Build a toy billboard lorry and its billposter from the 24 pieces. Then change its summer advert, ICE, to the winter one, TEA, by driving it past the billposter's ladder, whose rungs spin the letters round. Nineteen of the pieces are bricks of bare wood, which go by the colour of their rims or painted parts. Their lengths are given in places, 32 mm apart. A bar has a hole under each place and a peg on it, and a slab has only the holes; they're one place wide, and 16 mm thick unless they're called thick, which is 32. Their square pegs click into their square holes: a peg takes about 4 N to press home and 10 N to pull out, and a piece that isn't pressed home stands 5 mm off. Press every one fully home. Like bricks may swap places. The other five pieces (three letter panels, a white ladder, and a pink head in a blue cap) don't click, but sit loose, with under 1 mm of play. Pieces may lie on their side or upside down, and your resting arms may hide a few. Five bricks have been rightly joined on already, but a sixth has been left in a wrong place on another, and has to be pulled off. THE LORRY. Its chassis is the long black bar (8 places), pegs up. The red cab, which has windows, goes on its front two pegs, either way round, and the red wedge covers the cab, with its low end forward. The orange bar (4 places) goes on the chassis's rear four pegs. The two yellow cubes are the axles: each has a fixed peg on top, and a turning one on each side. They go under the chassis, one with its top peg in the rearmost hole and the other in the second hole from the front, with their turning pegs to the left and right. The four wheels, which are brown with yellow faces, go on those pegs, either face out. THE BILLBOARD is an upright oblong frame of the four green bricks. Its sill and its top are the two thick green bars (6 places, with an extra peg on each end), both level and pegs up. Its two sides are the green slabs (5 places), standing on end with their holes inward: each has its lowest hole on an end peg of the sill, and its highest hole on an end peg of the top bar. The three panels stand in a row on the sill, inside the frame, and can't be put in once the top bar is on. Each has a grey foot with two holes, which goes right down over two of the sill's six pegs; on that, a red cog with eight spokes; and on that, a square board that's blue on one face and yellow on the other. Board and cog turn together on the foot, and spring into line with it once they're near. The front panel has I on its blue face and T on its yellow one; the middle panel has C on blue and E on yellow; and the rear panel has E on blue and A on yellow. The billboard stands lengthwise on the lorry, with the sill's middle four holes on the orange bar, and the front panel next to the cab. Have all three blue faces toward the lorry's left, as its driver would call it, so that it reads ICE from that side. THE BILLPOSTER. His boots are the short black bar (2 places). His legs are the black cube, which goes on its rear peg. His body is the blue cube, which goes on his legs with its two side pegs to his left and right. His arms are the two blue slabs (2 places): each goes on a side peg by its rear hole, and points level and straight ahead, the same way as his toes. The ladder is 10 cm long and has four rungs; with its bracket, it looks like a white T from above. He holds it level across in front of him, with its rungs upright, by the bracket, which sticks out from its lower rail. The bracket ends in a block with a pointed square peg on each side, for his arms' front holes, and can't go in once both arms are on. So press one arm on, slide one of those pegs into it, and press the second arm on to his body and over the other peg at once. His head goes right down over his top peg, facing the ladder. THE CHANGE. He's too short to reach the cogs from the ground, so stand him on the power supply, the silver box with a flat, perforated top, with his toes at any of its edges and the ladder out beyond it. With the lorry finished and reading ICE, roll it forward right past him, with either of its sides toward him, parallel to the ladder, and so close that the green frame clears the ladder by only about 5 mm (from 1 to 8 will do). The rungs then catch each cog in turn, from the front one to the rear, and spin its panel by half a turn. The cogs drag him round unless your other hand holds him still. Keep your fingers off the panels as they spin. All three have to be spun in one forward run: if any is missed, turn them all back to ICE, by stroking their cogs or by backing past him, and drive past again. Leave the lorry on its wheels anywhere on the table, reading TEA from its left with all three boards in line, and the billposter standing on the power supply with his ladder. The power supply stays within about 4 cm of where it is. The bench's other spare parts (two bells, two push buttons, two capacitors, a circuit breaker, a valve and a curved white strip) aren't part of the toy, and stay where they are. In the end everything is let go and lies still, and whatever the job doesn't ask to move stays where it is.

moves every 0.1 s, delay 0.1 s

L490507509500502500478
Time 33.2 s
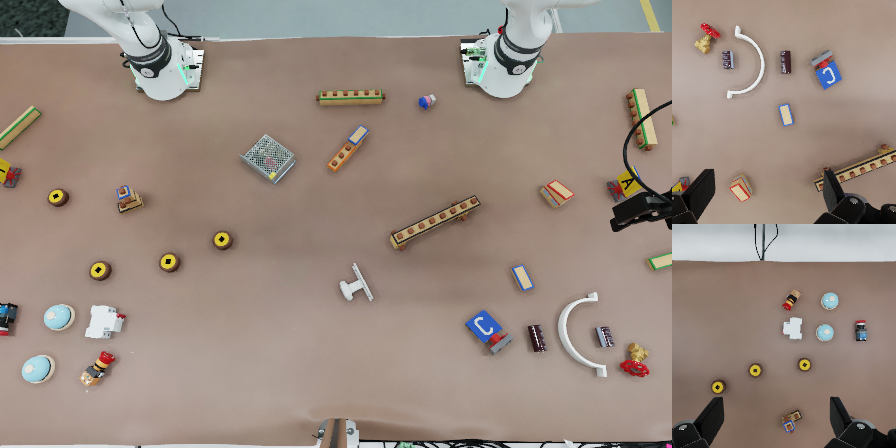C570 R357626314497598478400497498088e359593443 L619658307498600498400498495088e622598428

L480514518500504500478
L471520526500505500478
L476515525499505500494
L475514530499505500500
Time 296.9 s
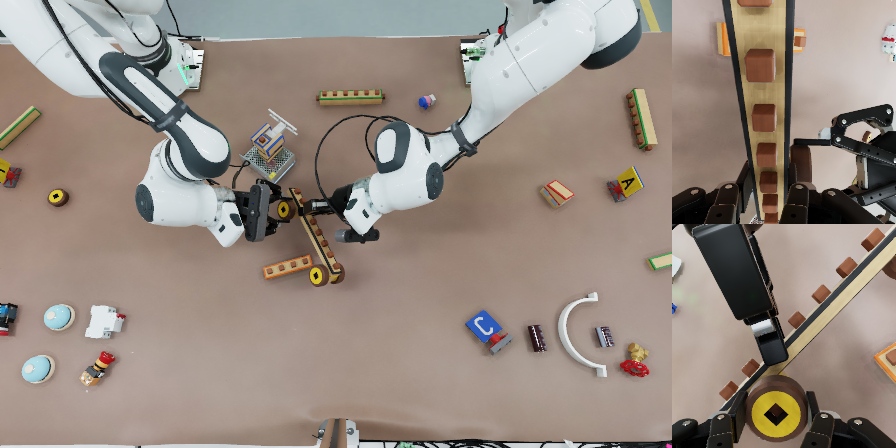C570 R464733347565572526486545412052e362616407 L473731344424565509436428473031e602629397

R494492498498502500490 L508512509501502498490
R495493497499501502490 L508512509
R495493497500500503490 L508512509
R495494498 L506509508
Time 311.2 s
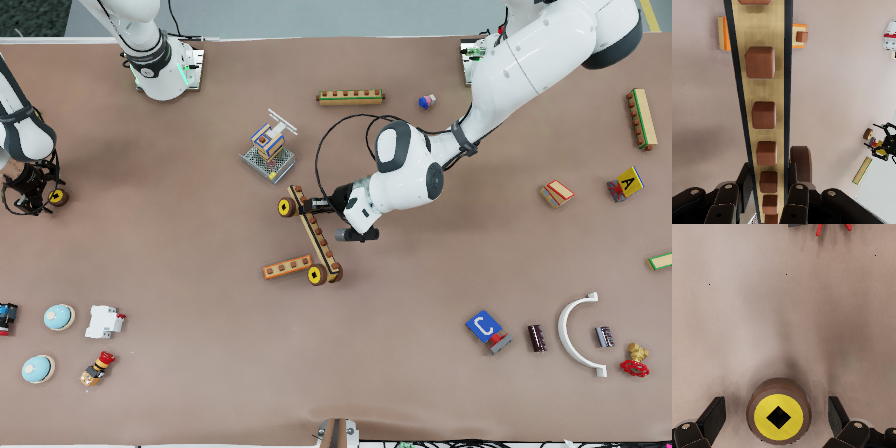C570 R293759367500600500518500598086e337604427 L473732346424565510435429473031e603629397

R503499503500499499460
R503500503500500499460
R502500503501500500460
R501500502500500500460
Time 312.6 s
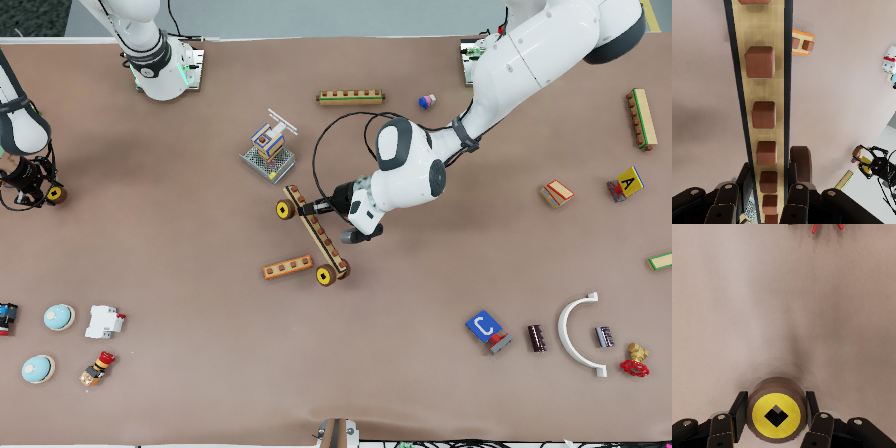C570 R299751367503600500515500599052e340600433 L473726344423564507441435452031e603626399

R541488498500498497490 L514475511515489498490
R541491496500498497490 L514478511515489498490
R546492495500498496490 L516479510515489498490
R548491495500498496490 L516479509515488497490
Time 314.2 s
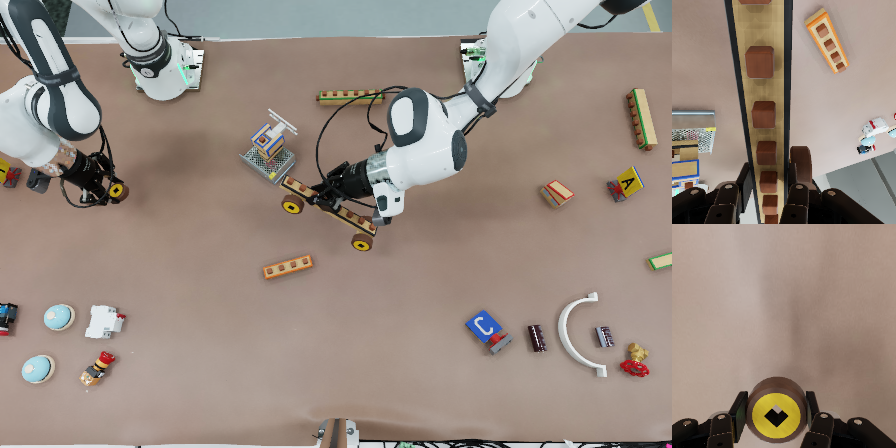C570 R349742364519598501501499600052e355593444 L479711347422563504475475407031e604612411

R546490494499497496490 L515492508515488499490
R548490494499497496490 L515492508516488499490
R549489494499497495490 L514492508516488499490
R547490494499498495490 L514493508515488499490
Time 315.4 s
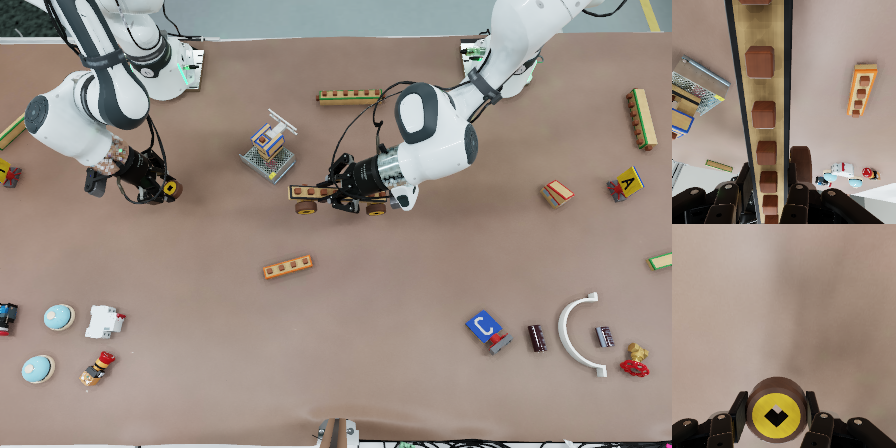C570 R390735362532595501489503599052e363592448 L484711348422563502512518402031e605608415

R551489488499498494490 L514492508515488500490
R553489488499498494490 L514492508516488500490
R554490487499498494490 L514492508516487501490
R552491487500498494490 L513492508516488501490
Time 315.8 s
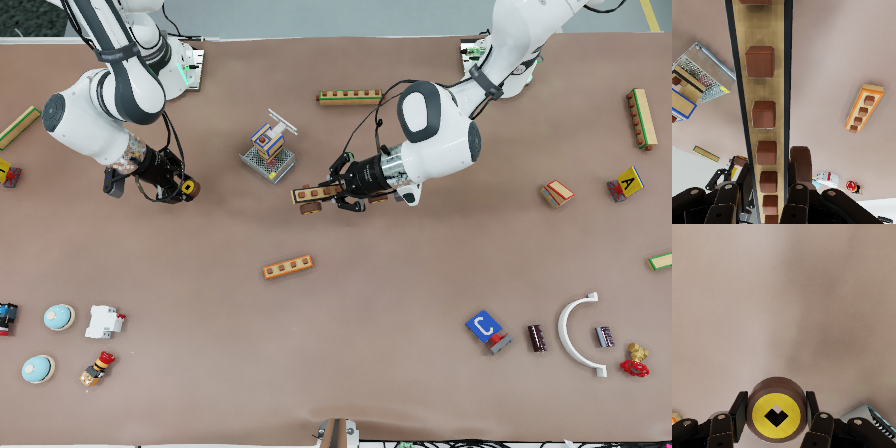C570 R403732361536593500485506599052e365592448 L486711348422563501524531408031e606607416

R554492487500498494490 L513493508516488501490
R555493486500498493490 L513493508516487501490
R554495486501499493490 L513493507516488501490
R556496485501499493490 L514495507516488501490
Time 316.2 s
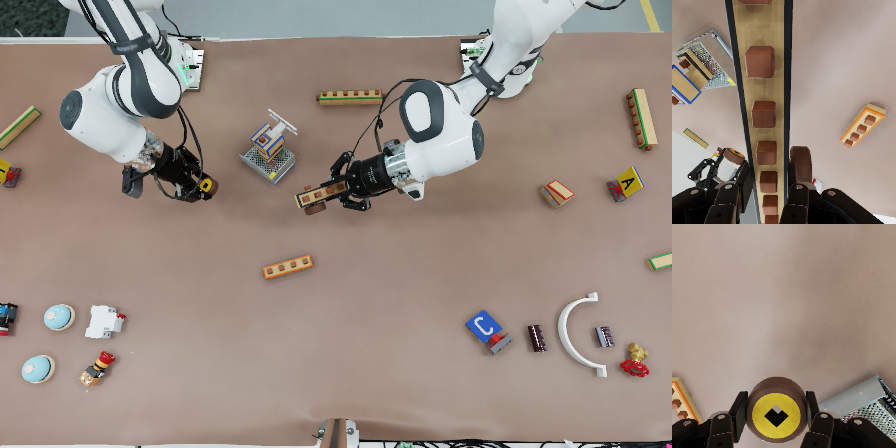C570 R416728360541591500482509598052e366593448 L488712349422562500535544417031e606607417

R557497485501499493490 L514497507516487501490
R555498485500499494490 L513497507516488501490
R557498484500499494490 L513500507516488501490
R558498484500499494490 L513501507516487501490
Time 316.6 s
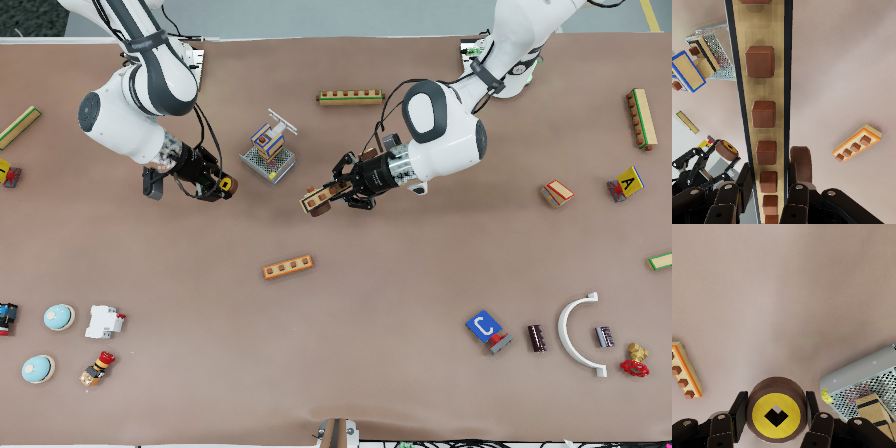C570 R429726359545589501478510597052e368593445 L489714350422562500544555429031e606606417

R556498483500500494490 L512501507515487502490
R557498483500501494490 L512503506516487502490
R558498482499501494490 L512506506516487501490
R556499483499501494490 L512507504515487501490
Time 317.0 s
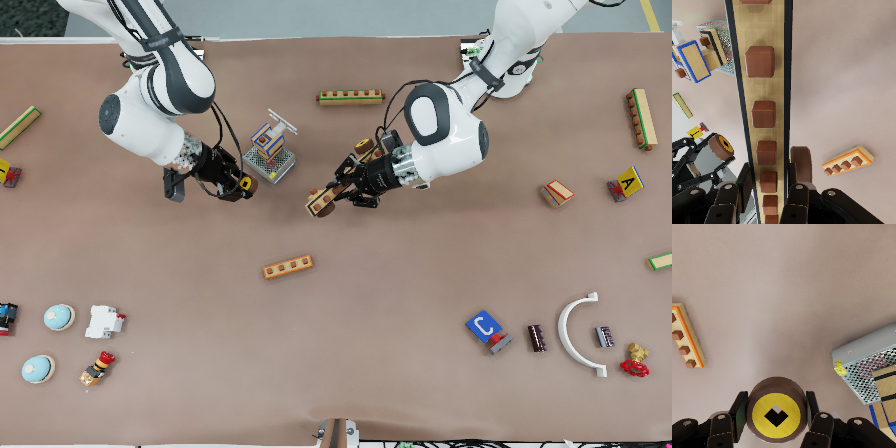C570 R442723358549587501474513596052e370595442 L491716351421562499551564443031e606606417

R557498483500501494490 L511510504516487501490
R558498484500501494490 L510512503516486502490
R557499483500501494490 L509514502515486502490
R558499483500501493490 L508517501516486502490
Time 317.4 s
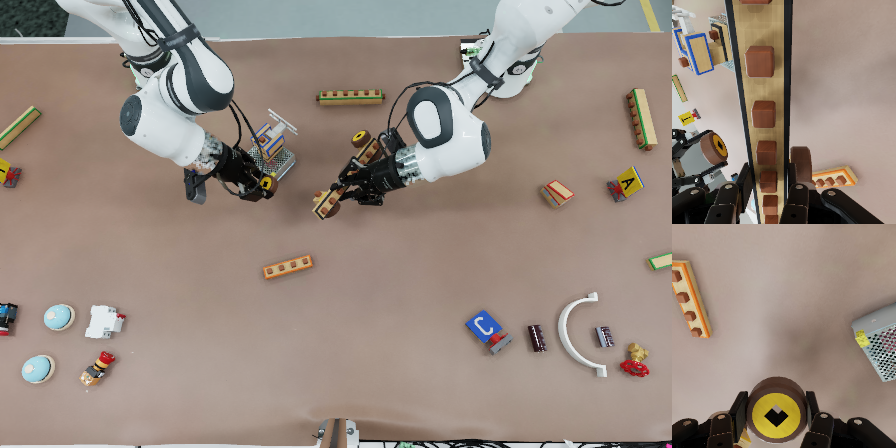C570 R454721357552585501472516595052e372596438 L494719352421562498556571457031e606607417

R560500484500501493490 L508519501516486502490
R557500484500501494490 L507519500516487502490
R555502484500501494490 L507518500515487502490
R550504485500502495490 L506517500514488502490
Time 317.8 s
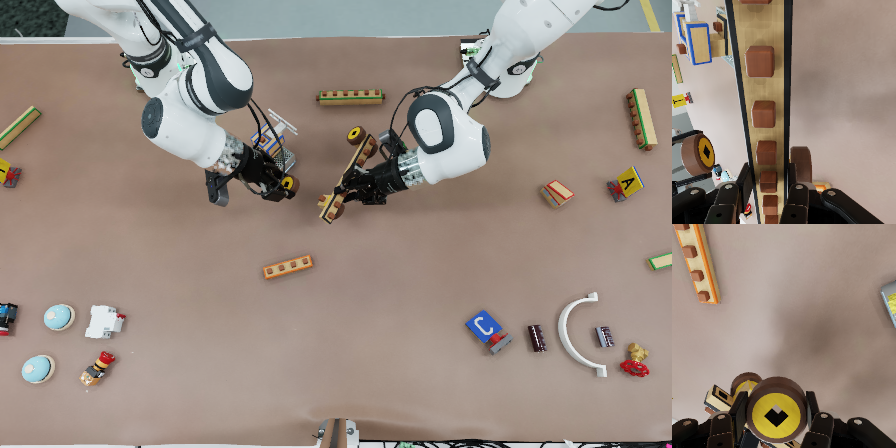C570 R467718356557582501470519593052e375599434 L495725353421561498560576474031e607608414

R545506485501502495490 L505514500513489502490
R539507486501503496490 L504511499512490502490
R533507487501503497490 L503507498509492502490
R527510487501503497490 L501502498507493502490
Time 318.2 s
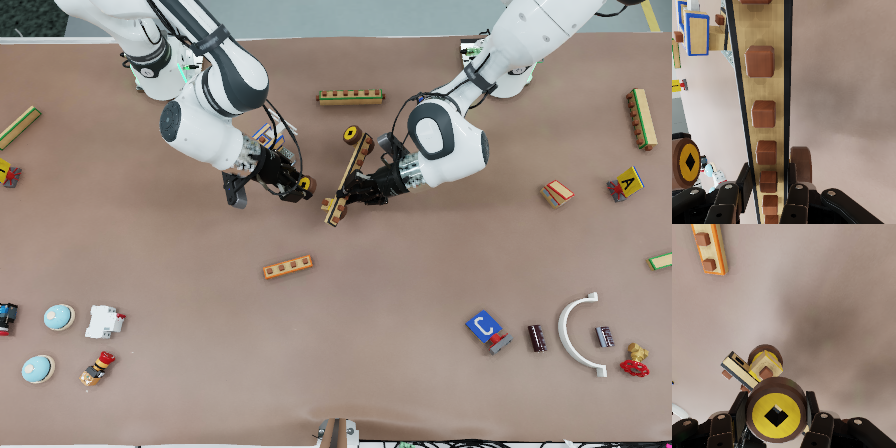C570 R478718355560580502468522592052e377601430 L497731353421561498561578489031e607611412

R524512489501504498490 L499498497506494502490
R521514489502504498490 L497496497506494502490
R521515490502504499490 L496495497505494502490
R521515490502504499490 L495494497505495502490
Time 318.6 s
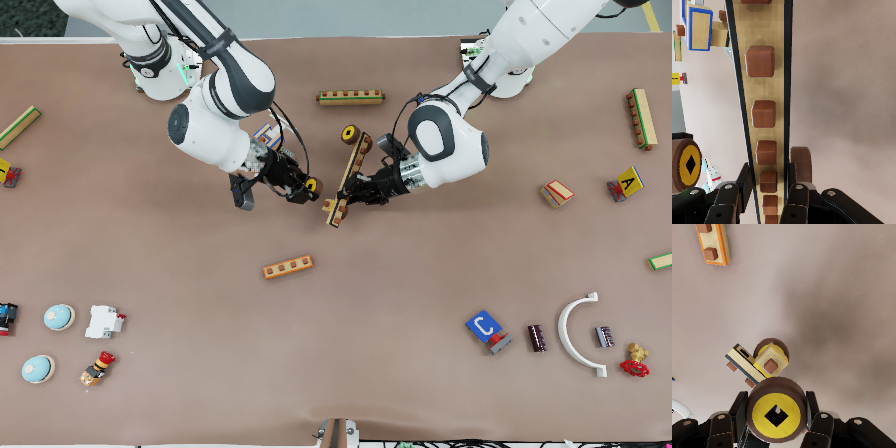C570 R480719354560580501469522592052e378603428 L497731353421561497561579494031e607611411

R521515489501504499490 L494494498505495502490
R519514489501504499490 L494494498504495502490
R516513490501503499490 L494494498503496502490
R514511490502503499490 L495495498502497501490
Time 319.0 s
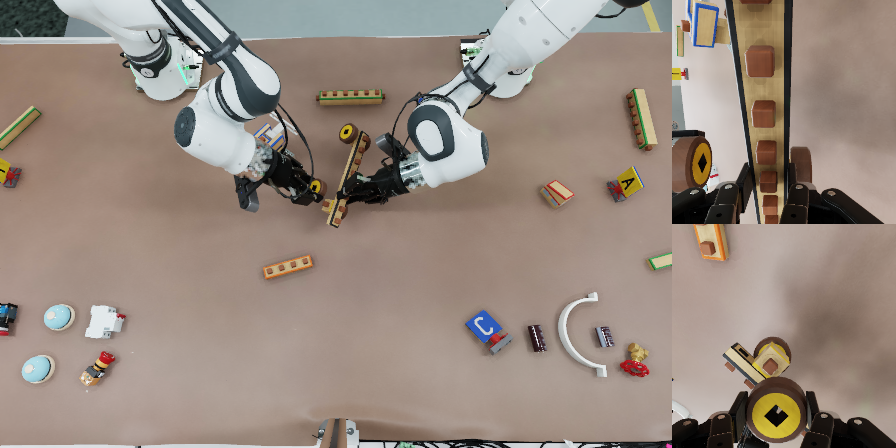C570 R483721354561580501469522592052e379604426 L497731353421561497561579497031e607611411

R512509490502503499490 L495495497502497501490
R512508490501503499490 L496495497502497501490
R512508491501503499490 L496495497502497501490
R510509492501503500490 L496496498502498501490
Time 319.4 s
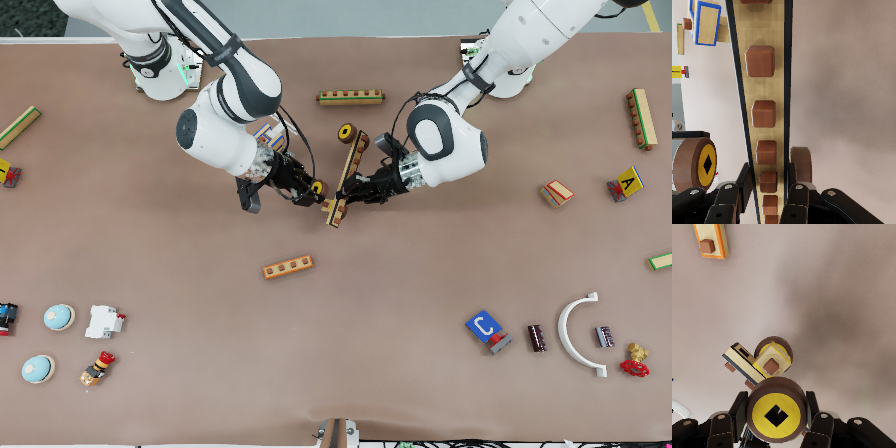C570 R484721353561579501470522593052e380605425 L496730353421561496561579499031e607611411

R508508494 L498497499
R504505496
R500502497
R497499499
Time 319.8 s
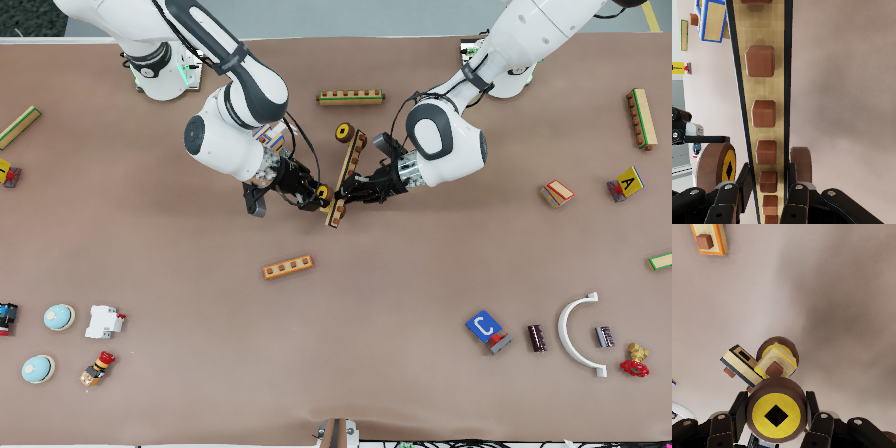C570 R487724352562579501472521594052e382607422 L496730353421561496561580501031e607611411

R496497500
R496497502
R497498502
R497498503
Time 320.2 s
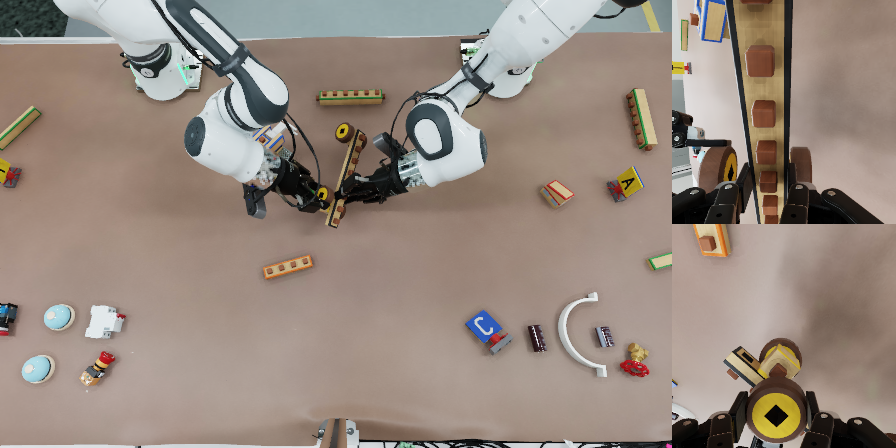C570 R487724351561579501472521594052e382607422 L496730353421561496561580501031e607611411

R497498503
R497498503
R497498503
R497499503
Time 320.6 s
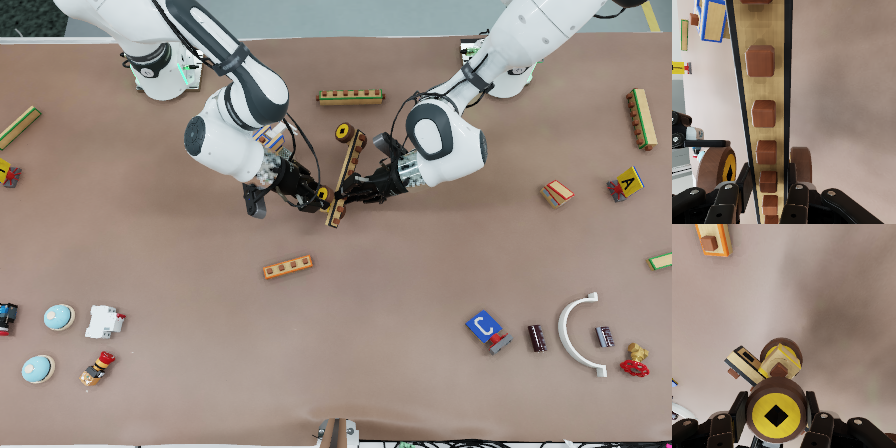C570 R487723351561579500472522594052e382607422 L496730353421561496561580501031e607611411

R497500503
R497501504
R497501503
R498501502
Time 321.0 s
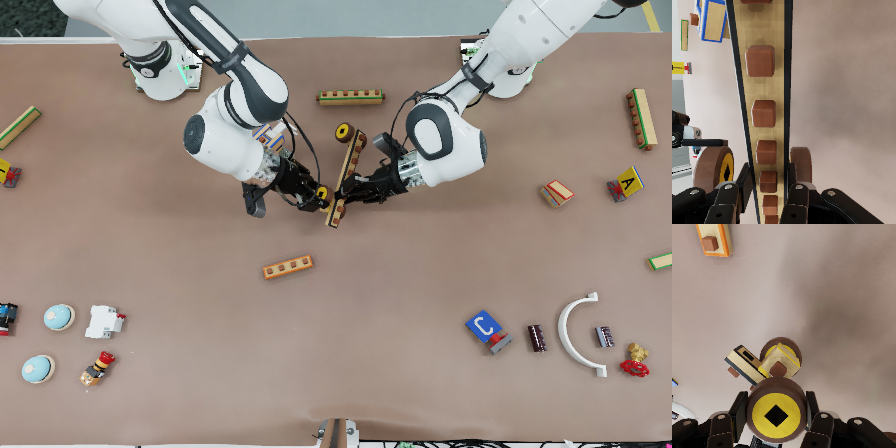C570 R486723351561579500472521593052e382607423 L496730353421561496561580501031e607611411

hold
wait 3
R497503498
R495505497500499499490
R493507496499498499490
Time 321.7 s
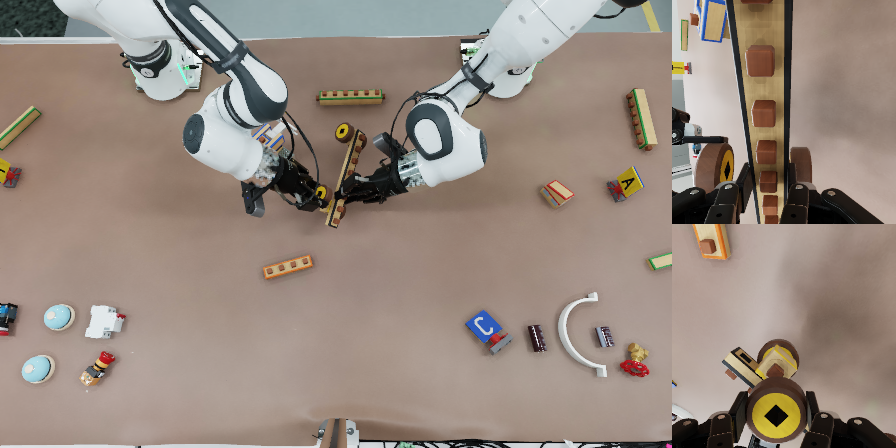C570 R485724351561580500472521594052e381607423 L496730353421561496561580501031e607611411

R493508495499497499490
R495506495499497499490
R496507495499497498490
R498509495499497498490
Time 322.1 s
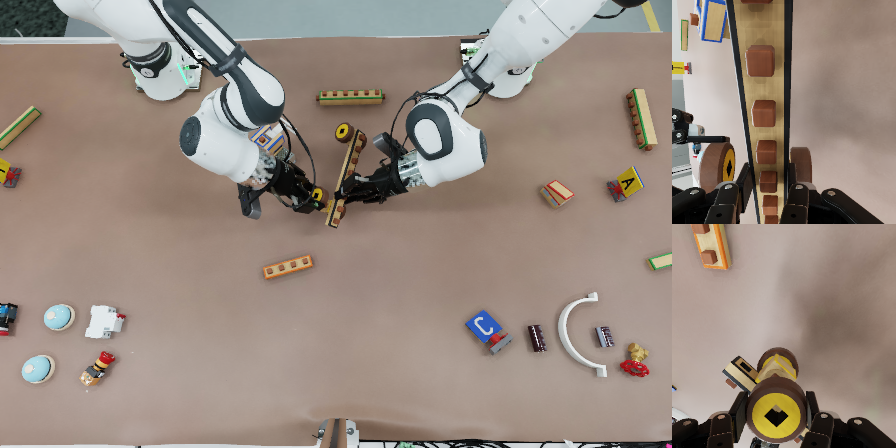C570 R483725351560580500471522593052e381607423 L496730353421561496561580501031e607611411

R498511495499497498490
R500510496499497498490
R502509496499498498490
R504507497499498498490
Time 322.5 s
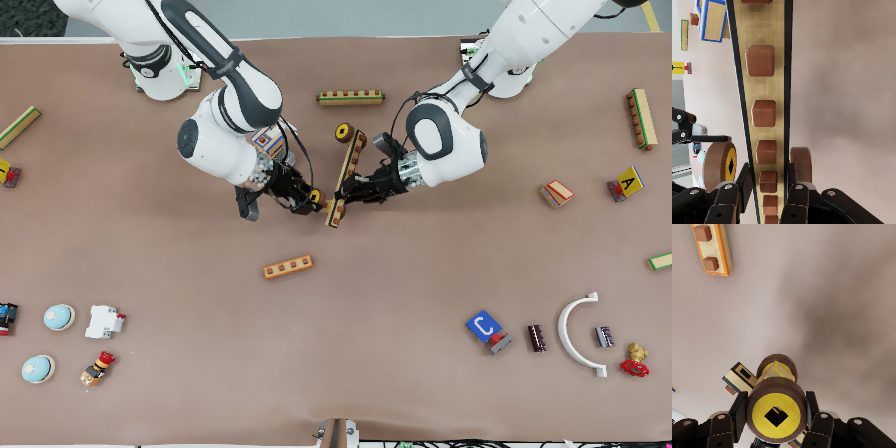C570 R481726350560580500470522593052e381607422 L496730353421561496561580501031e607611411

R504506497499498498490
R504505497499498498490
R504505497
R504505496
